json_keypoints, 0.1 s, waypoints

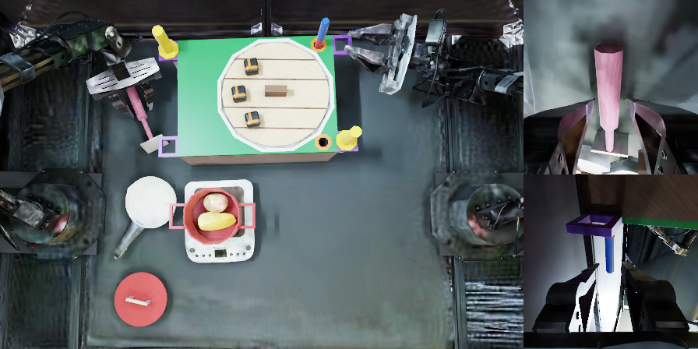R 329 -173 178, 25 96 16, -97 25 1, 22. L 244 300 17, -39 -3 -92, 42 -90 -15, 34. Camera -1 0 851, 11 1 -99, 0 -100 -1
{"right": {"points": [298.7, -287.5, 158.5, 349.1, -178.2, 177.4, 308.0, -167.5, 177.8]}, "left": {"points": [291.5, 304.1, 126.9, 255.7, 275.9, 12.7, 233.1, 324.7, 20.6]}}

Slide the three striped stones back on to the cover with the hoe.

{"right": {"points": [298.8, -287.0, 157.8, 349.5, -177.9, 177.1, 307.8, -167.0, 177.2]}, "left": {"points": [290.2, 304.4, 159.2, 254.5, 275.3, 44.8, 230.8, 326.1, 53.3]}}
